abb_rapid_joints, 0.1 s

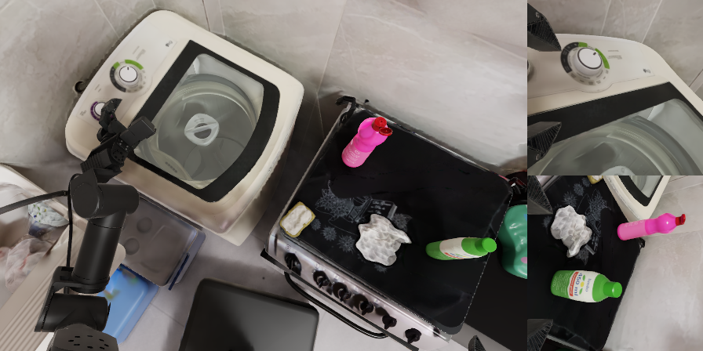R joints 32 -24 -80 -153 -19 73 79, 268 -445 246, 77 29 -57, 36 -93 1, 108. L joints -4 30 7 -107 -44 43 -40, 550 517 76, 78 30 -54, -29 -61 -74, 82. Camera 246 20 899, 27 8 -96, 28 -96 0
T_ROB_R: MoveAbsJ [31.6,-23.6,-79.8,-152.9,-18.7,73.5,78.6], vmax, fine, tool0;
T_ROB_R: g_MoveTo 108.0;
T_ROB_L: MoveAbsJ [-4.3,30.4,6.9,-107.5,-44.2,42.9,-40.5], vmax, fine, tool0;
T_ROB_L: g_MoveTo 82.0;

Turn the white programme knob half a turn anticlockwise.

T_ROB_L: MoveAbsJ [-17.6,28.3,9.4,-93.8,-41.9,42.5,-42.1], vmax, fine, tool0;
T_ROB_L: g_MoveTo 82.4;
